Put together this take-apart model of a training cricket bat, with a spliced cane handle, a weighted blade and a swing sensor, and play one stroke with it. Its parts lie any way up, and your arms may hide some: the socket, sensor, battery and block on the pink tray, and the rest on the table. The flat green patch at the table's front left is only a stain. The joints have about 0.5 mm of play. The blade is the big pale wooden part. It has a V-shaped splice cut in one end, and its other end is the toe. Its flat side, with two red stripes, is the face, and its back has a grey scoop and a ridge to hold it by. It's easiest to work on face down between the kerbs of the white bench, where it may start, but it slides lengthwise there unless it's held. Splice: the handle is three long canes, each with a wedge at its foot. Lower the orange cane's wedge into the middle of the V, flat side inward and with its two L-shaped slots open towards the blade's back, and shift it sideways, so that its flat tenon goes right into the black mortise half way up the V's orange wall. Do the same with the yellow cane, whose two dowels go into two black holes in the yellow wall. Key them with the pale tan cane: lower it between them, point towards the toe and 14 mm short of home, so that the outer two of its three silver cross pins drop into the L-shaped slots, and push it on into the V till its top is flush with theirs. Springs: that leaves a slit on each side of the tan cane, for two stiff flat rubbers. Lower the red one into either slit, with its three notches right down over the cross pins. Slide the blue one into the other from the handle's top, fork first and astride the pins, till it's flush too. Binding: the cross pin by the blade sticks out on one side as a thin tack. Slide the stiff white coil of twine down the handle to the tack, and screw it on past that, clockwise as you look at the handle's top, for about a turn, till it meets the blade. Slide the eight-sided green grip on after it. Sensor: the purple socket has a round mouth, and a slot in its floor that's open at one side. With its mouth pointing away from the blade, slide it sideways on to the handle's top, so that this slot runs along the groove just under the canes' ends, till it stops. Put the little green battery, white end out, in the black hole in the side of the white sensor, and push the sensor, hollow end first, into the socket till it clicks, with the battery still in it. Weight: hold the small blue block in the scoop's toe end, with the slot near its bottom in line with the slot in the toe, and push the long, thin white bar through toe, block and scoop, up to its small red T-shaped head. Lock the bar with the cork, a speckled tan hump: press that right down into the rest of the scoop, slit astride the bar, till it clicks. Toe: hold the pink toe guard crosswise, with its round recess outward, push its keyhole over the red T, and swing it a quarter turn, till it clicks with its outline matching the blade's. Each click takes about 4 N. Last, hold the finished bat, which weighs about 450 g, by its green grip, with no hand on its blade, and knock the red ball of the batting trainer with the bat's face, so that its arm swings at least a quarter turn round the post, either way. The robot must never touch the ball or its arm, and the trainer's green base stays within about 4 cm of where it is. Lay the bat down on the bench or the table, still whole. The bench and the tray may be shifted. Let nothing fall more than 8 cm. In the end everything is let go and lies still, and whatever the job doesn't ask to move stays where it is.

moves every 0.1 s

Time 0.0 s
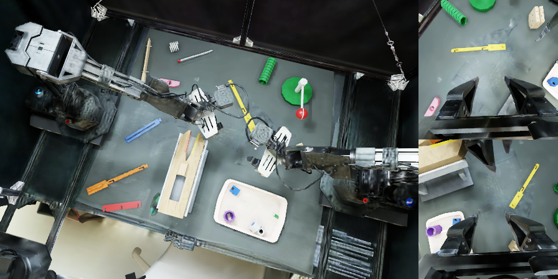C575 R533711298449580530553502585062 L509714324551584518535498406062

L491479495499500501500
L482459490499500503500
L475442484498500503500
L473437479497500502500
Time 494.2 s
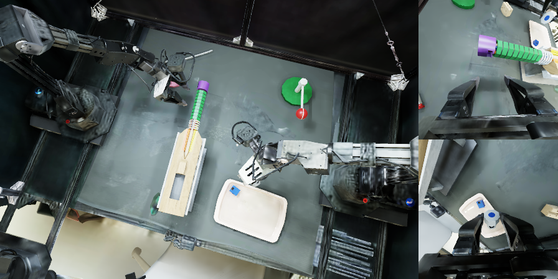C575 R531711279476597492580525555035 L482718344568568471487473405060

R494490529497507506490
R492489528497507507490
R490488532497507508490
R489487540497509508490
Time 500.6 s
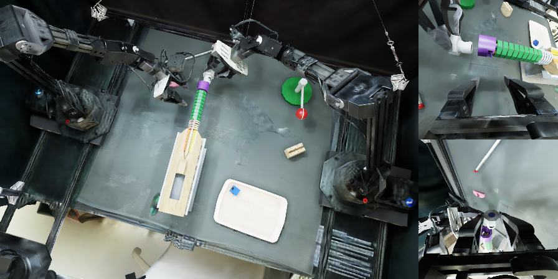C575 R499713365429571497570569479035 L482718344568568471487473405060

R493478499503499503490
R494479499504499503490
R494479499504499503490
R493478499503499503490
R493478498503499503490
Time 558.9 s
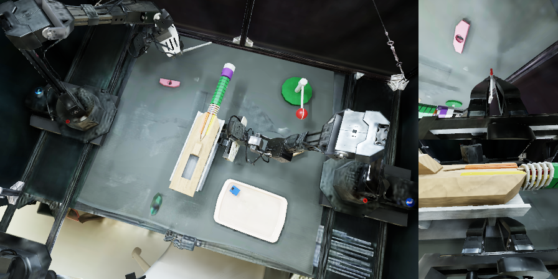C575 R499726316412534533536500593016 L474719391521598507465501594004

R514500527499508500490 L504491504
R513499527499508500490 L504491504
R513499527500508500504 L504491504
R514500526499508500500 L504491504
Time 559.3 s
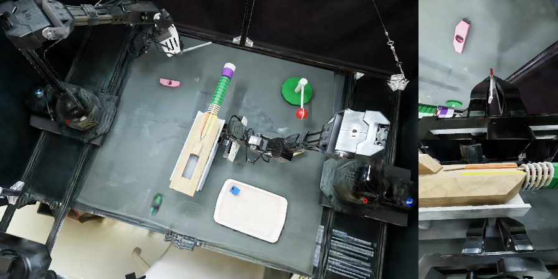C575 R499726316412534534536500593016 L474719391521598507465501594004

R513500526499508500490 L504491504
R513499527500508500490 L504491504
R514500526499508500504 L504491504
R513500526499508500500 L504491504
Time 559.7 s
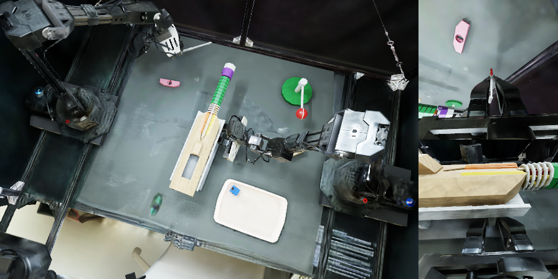C575 R499726316412534534536500593016 L474719391521598507465501594004

R513499527500508500490 L504491504
R514500526499508500490 L504491504
R513500526499508500504 L504491504
R513499527500508500500 L504491504
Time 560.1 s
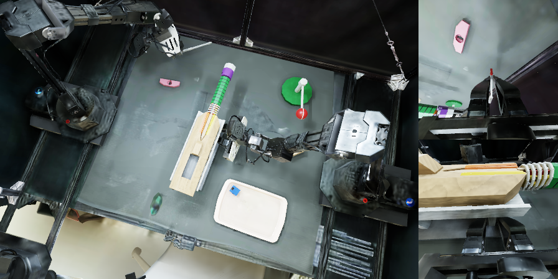C575 R499726316412534534536500593016 L474719391521598507465501594004

R514500526499508500490 L504491504
R513500526499508500490 L504491504
R513499527500508500504 L504491504
R514500526499508500500 L504491504
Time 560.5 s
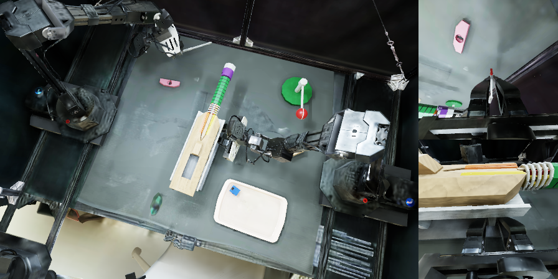C575 R499726316412534534536500593016 L474719391521598507465501594004

R513500526499508500490 L504491504
R513499527500508500490 L504491504
R514500526499508500504 L504491504
R517500530499510500500 L504491504
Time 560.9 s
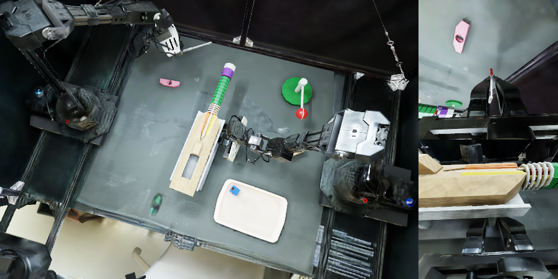C575 R499726316412534534536500593016 L474719391521598507465501594004

R520499534500512500490 L504491504
R522499537500514500490 L504491504
R524499539499514501504 L504491504
R525499539499514500500 L504491504
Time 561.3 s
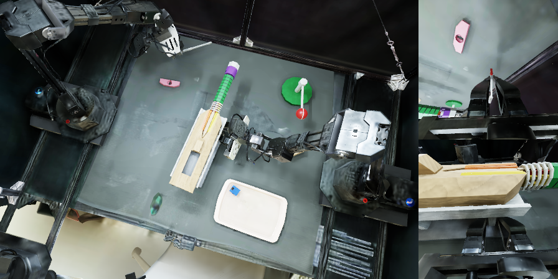C575 R501726318414534538540500592016 L474719391521598507465501594004

R525499539499514500490 L504491504
R524499538500514500490 L504491504
R523499535500513501490 L504491504
R518499529499510501490 L504491504
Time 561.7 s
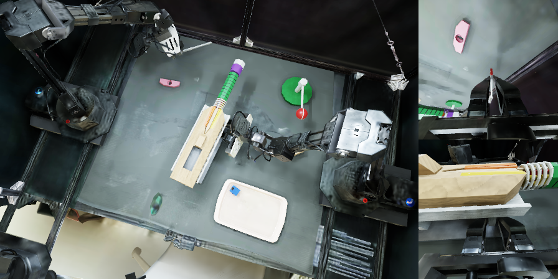C575 R504726321416534542545500589016 L474719391521598507465501594004

R514499524500508500490 L504491504
R510499518500506500490 L504491504
R509500516500505500490 L504491504
R507500513500504500490 L504491504
R505500511500504500490 L504491504
R504500509500503500490 L504491504
R502500506 L504491504
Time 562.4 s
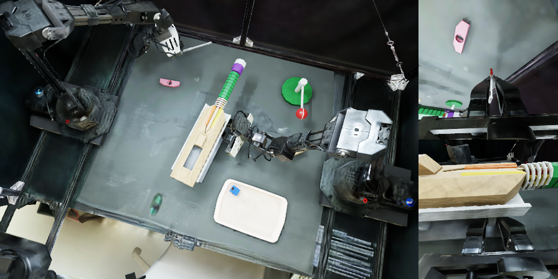C575 R504726322416534543545500589016 L474719391521598507465501594004

R503500507 L504491504
R503500507 L504491504
R503500507 L504491504
R503500507 L504491504
R502500507 L504491504
R502500507 L504491504
R502500507 L504491504
R502500507 L504491504
R502500507 L504491504
R502500507 L504491504
R503500506 L504491504
R503500506 L504491504
R502500506 L504491504
R502500506 L504491504
R503500506 L504491504
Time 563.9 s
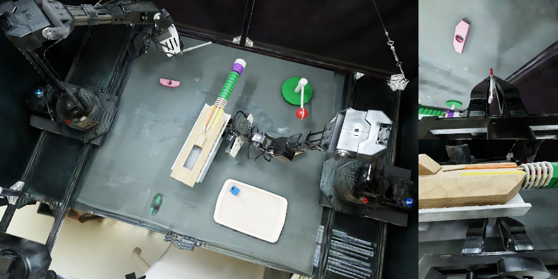C575 R504726322417534543546500589016 L474719391521598507465501594004

R503500507 L504491504
R502500507 L504491504
R503500507 L504491504
R503500507 L504491504
R503500507 L504491504
R503500507 L504491504
R503500507 L504491504
R503500507 L504491504
R503500507 L504491504
R503500507 L504491504
R502500506500501500514 L502484497505507500496
R502500505500501500509 L501477490508515501496
R501500503500501500521 L500474484510520503497
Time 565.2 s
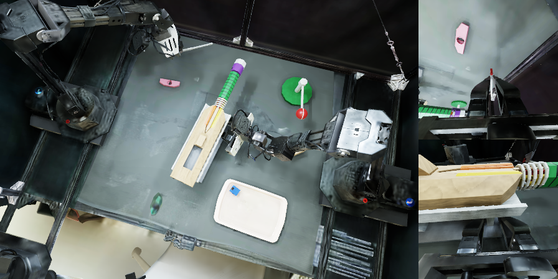C575 R504726323417534545547500588028 L475715389520597510475495597004

R499500500500499500514 L498476483510520504496
R498500498500499500513 L497479482510520504496
R498500495500498500506 L496481483510520505496
R504497490 L496483483511520505497
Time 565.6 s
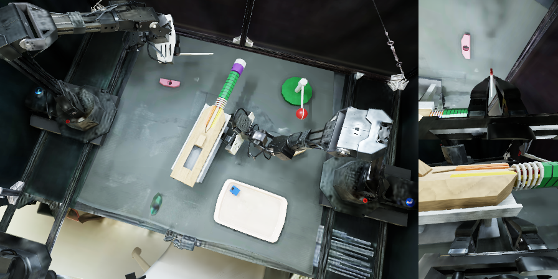C575 R505726324418534546548500587043 L474709382518597516499484599004

R511494486 L496484483511520505496
R520490480 L496484483510521505496
R526488477500497500500 L496485483510521506496
R526485471501497500500 L496486484510520506497
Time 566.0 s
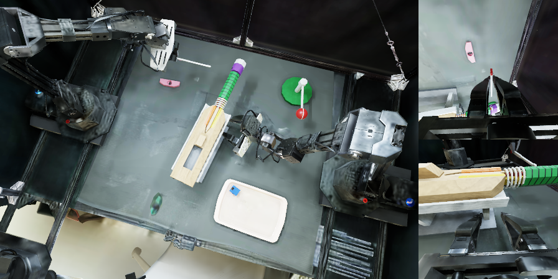C575 R512722321418534546549500587043 L473705375516596523525473593004

R525485466 L497487484511520506496
R519485459501498500500 L497488487510518505497
R514487455 L497490489508516504496
R511488452501499499500 L497491491507514504496
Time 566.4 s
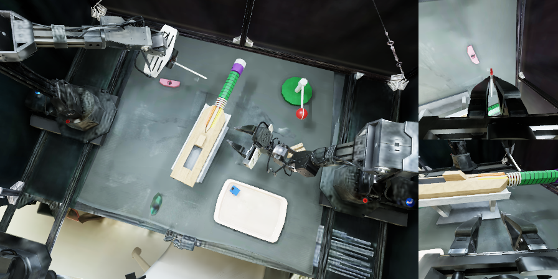C575 R518716310418532548550500586043 L472702370516594529545466583004

R509493465 L498493495505509503496
R509498465 L498493495506509503496
R512501463 L498493493507511503497
R512500454500498497500 L498492491507513504496
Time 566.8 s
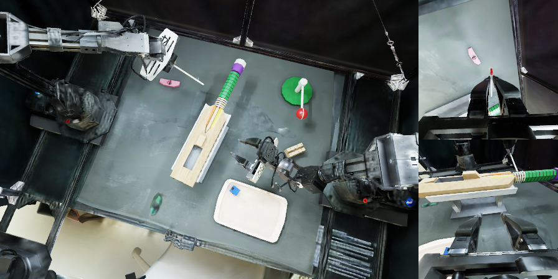C575 R521714298419533549552500585043 L471700367517593533556463575004

R509500464500498497500 L499493494505510503497
R510504465500498497500 L498494495506510503496
R512507464500499496500 L498494493507511503497
R513508454500498495500 L498492491507513504497
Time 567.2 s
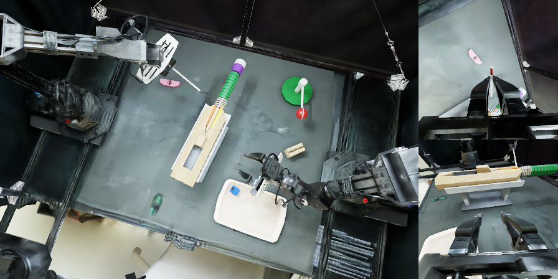C575 R524714287421536550553500585043 L470699363518591537566461565004

R510507465500498496500 L499494494505510503496
R508508467499499496500 L498495495506509503496
R508510466499501495500 L498494494507511503497
R508514456499500494500 L498493492508513504497
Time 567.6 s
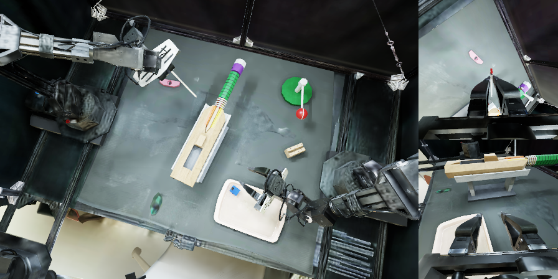C575 R527717276424541551555499583043 L470698360519589540574460554004

R506511465499498495500 L499494495506509503497
R507514469499500495500 L499494494507511503497
R508518468499503493500 L498493492508514504496
R507517468500501494500 L499494491508513504496
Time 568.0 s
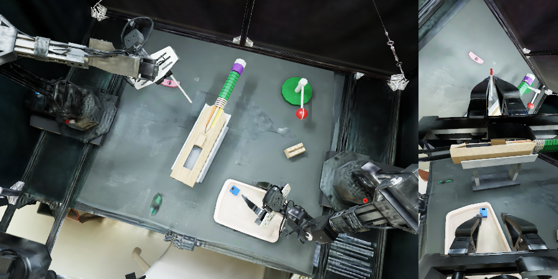C575 R530722265429547552559498581043 L469696357522587544582459540004

R505515474500500495500 L498493490509514504496
R504514481501500496500 L498493489511517505496
R501513486501499497500 L497492487512519506496
R498510489501498498500 L498493486513520506496
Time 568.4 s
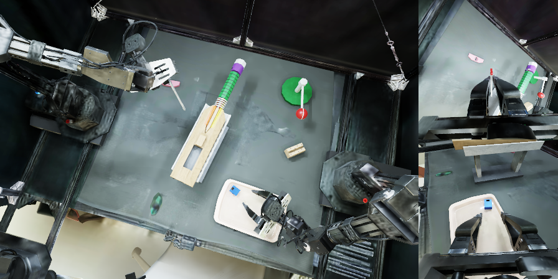C575 R531726261433551554561497579043 L468694351526583549590461518004

R495509495502498498500 L498493486513519506496
R494509498502497499500 L498493486513519505496
R492508501501497499500 L498493487513519505496
R491508503 L498493487514520505496
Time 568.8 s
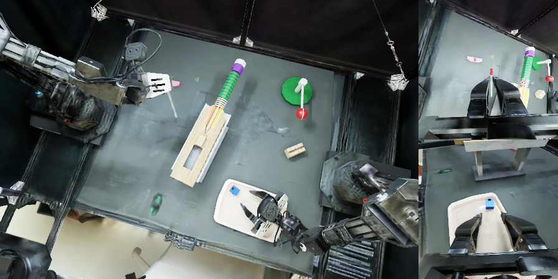C575 R529728261433551554561496579043 L467693345534578553593465491004

R494506501 L499494487514519505497
R497504498 L498494486514519505496
R498503497501497500500 L499494486515519504496
R499503496501497500500 L499494486515519504496
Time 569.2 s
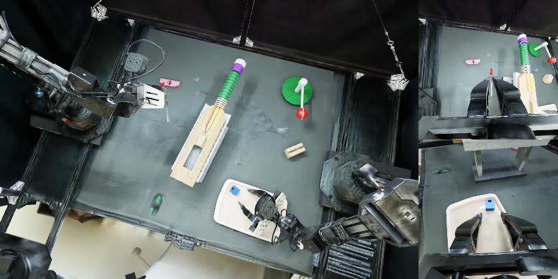C575 R528729262433551554561496579043 L466692339543571556590474465004

R500502497 L499494487515518504496
R500502497 L499495487515518504497
R499502497 L499495487516518503496
R499502497 L499495486516518503496
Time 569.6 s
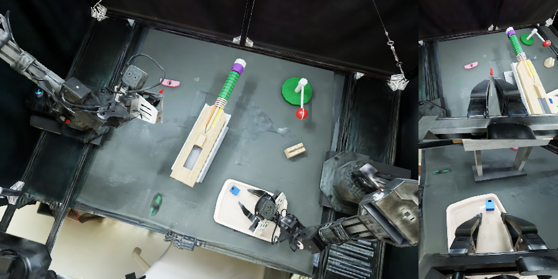C575 R528729262433551554561496579043 L465691334552564556580485442004

R499502497 L500495486516518503496
R499502497 L499495486516518502496
R499502497 L500495486516517502496
R500502497 L500495486517517502497
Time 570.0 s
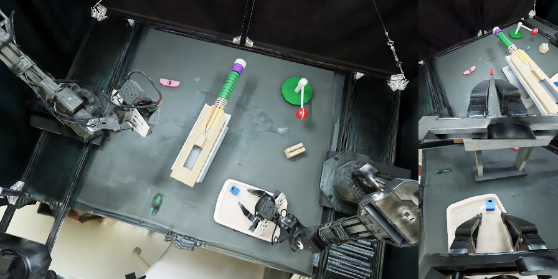C575 R528729261433551554561496579043 L464690328562556554566499425004

R500502497 L500496486517517502496
R500501498 L499497486518517501496
R501501498 L500498486518516501496
R500501498 L500498485519516501496
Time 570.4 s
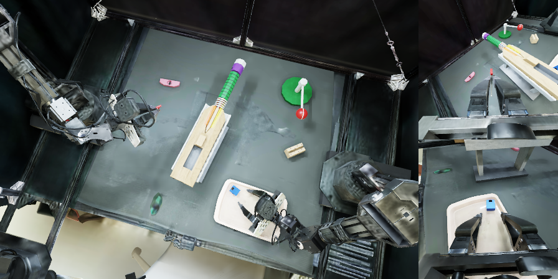C575 R527729261433551554560496580043 L463690322572548550549515414004

R501501498 L500498485519516501497
R501501498 L499498485519516500496
R501501498 L499498484519515499496
R501501498 L500498484519515499496
